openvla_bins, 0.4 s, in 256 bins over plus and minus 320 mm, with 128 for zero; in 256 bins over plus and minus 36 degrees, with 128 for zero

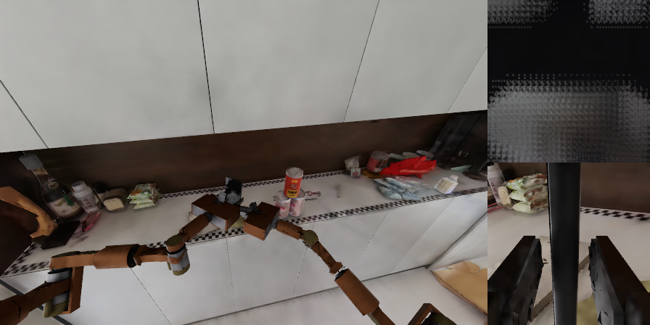R -21 194 687, -86 -20 46, 51 -26 82, 18. L -46 143 683, 50 -27 82, 86 24 -44, 76. Base. Camera 618, -2 -86 -52

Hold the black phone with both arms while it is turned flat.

128 128 128 129 128 128 0 128 128 128 128 128 128 213 128 128 128
